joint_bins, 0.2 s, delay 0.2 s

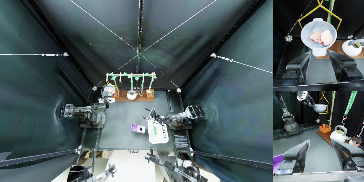R joints 12 -10 52 58 -53 -40, 54 -56 240, 49 86 -11, 87 -49 2, 60. L joints 8 -32 38 56 83 -93, 203 300 281, 82 5 -57, 6 -100 -1, 43. Camera -217 19 1254, 44 -1 -90, 2 -100 2

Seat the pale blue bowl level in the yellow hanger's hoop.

128 128 128 128 128 128 255 137 129 131 129 119 129 104
